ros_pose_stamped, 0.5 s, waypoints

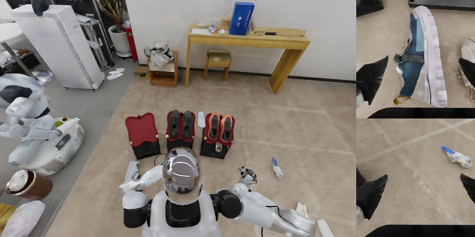R 295 -596 329, 62 -63 -47, -71 -70 0, 93. L 495 62 147, 46 3 -89, -6 -100 -6, 93. Camera -128 24 1557, 64 -4 -77, -7 -100 0
right_pose: {position: {x: 0.2952, y: -0.5964, z: 0.3288}, orientation: {x: 0.792, y: -0.329, z: 0.474, w: 0.198}}
right_gripper: {position: 0.0932}
left_pose: {position: {x: 0.4949, y: 0.0622, z: 0.1472}, orientation: {x: -0.971, y: 0.037, z: -0.235, w: 0.025}}
left_gripper: {position: 0.0926}

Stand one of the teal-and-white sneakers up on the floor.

right_pose: {position: {x: 0.2951, y: -0.5963, z: 0.3287}, orientation: {x: 0.792, y: -0.329, z: 0.474, w: 0.199}}
right_gripper: {position: 0.0936}
left_pose: {position: {x: 0.5201, y: 0.0604, z: 0.1016}, orientation: {x: -0.971, y: 0.034, z: -0.235, w: 0.028}}
left_gripper: {position: 0.0935}
